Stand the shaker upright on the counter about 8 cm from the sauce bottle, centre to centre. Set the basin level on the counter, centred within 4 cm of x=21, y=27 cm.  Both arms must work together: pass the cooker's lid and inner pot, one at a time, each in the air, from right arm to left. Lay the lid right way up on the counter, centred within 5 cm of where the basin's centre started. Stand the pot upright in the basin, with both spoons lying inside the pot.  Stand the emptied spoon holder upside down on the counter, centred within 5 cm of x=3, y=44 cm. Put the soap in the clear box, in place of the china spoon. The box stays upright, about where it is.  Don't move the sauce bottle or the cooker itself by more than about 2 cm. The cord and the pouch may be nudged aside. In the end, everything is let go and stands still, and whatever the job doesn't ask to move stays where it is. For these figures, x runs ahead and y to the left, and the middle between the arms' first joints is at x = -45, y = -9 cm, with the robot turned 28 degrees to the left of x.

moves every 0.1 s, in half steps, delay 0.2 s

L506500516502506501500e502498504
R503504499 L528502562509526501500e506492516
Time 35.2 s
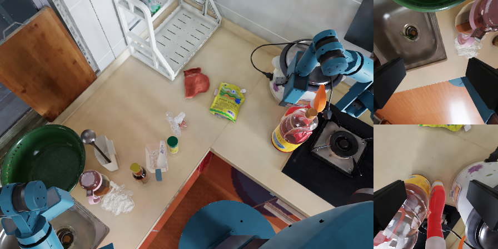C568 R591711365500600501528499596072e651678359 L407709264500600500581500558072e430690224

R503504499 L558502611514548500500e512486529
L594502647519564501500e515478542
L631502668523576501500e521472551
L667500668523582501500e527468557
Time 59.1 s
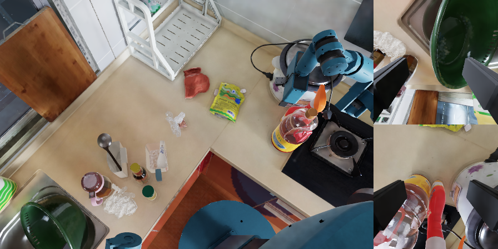C568 R591711365500600501528499596072e651678359 L398734240503585553407521471064e458704221

hold
L497510505499500502500e507508490
L491538520499500504500e523524470
L492570540e539538449
L507588551e546542439
L523584549501500498500e547536440
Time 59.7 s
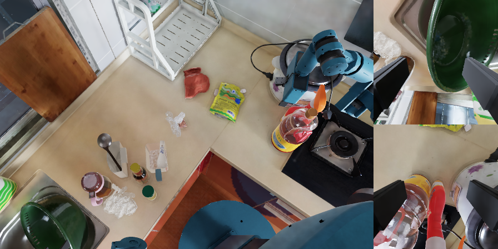C568 R591711365500600501528499596072e651678359 L395742244500585553406519470064e462707216

L522556532e534524460
L513524509e513508485
L504504501
hold
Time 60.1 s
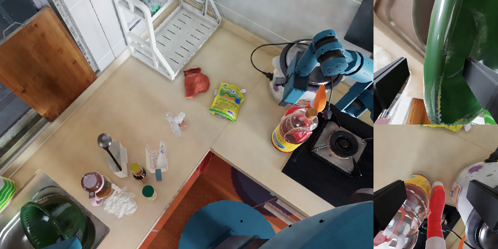C568 R591711365500600501528499596072e651678359 L399754251501585553407520470064e469713208

hold
hold
L500500500503500499460
L500500500501500498460
L498500499500500500460
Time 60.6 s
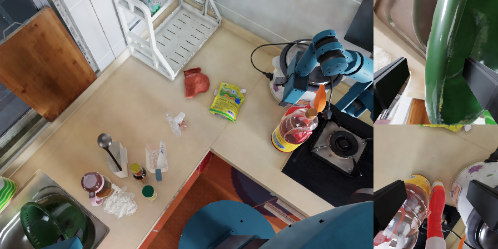C568 R591711365500600501528499596072e651678359 L399754252501584554407521471051e469713207

L500500500500500500464
L500500500500500500480
L500500500500500500487
L500500500500500500487
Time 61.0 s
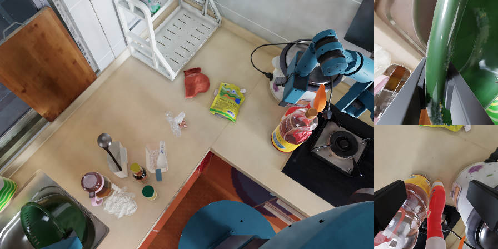C568 R591711365500600501528499596072e651678359 L399754252501584554407521470013e469713207

L500500500500500500487
L500488500
L500476500
L500472500
L499480502
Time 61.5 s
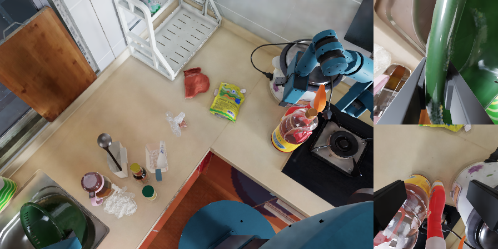C568 R591711365500600501528499596072e651678359 L399752251501584554407520471013e468713208

L499480502
L500476500
L500472500
L499480502
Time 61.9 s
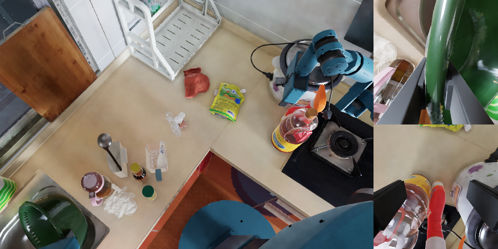C568 R591711365500600501528499596072e651678359 L400747251502584554407521470013e467712210

L499492502e496502492
Le497504491
hold
hold
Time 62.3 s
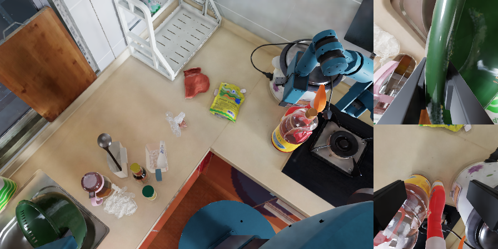C568 R591711365500600501528499596072e651678359 L399744252502584554407521470013e465711210

hold
L499482509499502502490e491494513
L499438526496506502490e472474546
L500386543492510502490e450446582
L503352545491510503490e438424603
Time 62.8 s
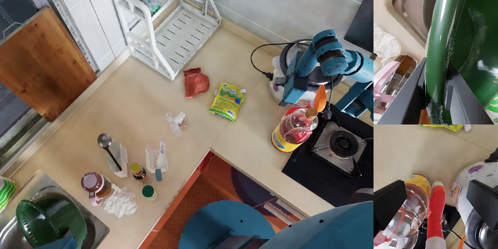C568 R591711365500600501528499596072e651678359 L400739253503585552406520472013e462708215

L506338538491506506490e441412602
L509360523494500506490e453418581
L505408513e471444550
L501464506e488476521
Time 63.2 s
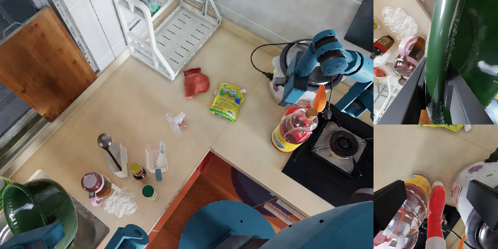C568 R591711365500600501528499596072e651678359 L401708260502589545404515475013e452695231

L500494500
hold
hold
hold
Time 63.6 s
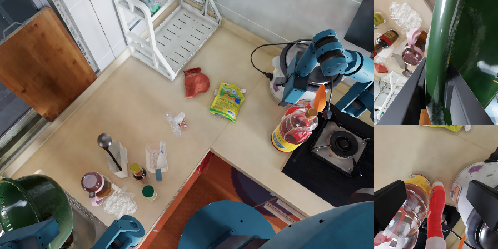C568 R591711365500600501528499596072e651678359 L402703261502589545405515475013e450690236

L500498507499504502490e499498502
L495490525500510507490e496496502
L491480549500520514490e492494504
L494472570500530522490e490490508
L500464589501538527490e489488509
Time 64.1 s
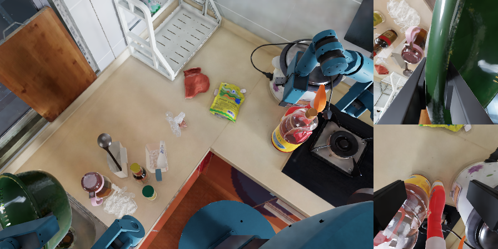C568 R591711365500600501528499596072e651678359 L401701266501589545402510482013e449689237

L511460606500544529490e486486510
L524460618499550533490e485484512
L541462626498554535490e488482514
L558468626497554534490e487480515
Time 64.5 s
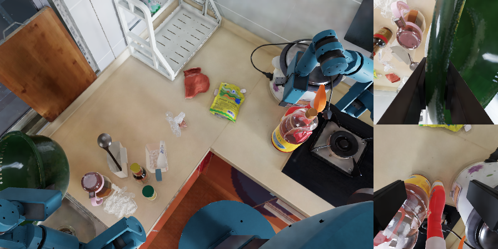C568 R591711365500600501528499596072e651678359 L403693289496588547402487516013e446686239

L574476620497554534490e490480515
L586488609498554532490e492482516
L594498597496552531490e494482516
L594508582494546527490e494480516
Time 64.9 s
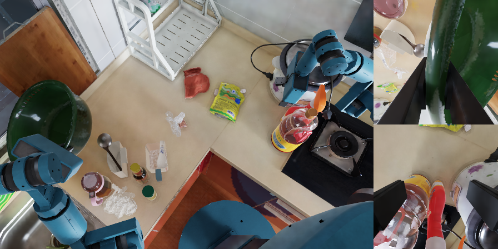C568 R591711365500600501528499596072e651678359 L418687316493588548424464554013e444682243

L590516567493542524490e496482514
L577522550493536522490e498486511
L566524535495530518490e499490509
L549520523497522512490e500494507
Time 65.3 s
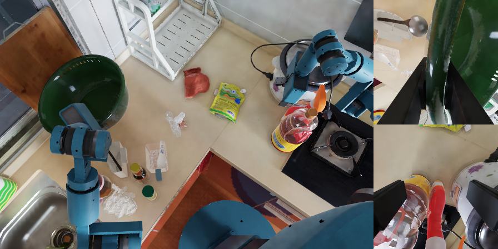C568 R591711365500600501528499596072e651678359 L438690332492588546453456577013e443678245

L525512512497512505490e499494504
L508504503e501498503
hold
hold
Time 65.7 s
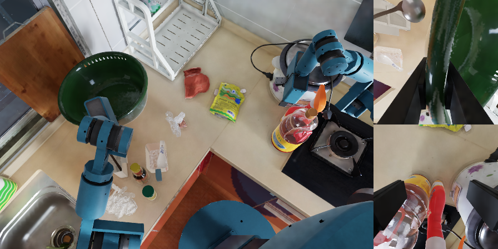C568 R591711365500600501528499596072e651678359 L444693335492589545465455582013e443677246

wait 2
L503512507501500503490e502506497
L509542523502502504490e506516492
L518580538503506507490e508530484
L527612542503508509490e511540476
L534632540503512509490e515546471
